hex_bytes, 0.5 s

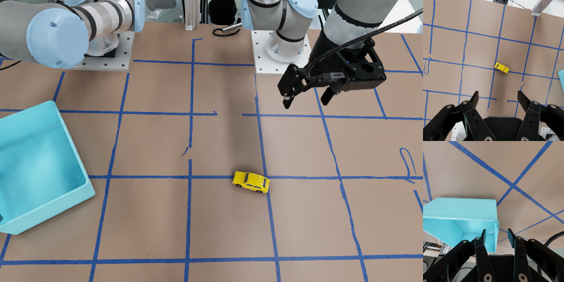R -489 672 147, -26 81 52, -85 7 -53, 54. L 232 465 362, -4 100 -8, -98 -6 -18, 88. Camera 801, 6 87 49, 100 -6 0

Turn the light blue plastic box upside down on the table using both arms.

8307FE9CF800800800623800800800800800800000
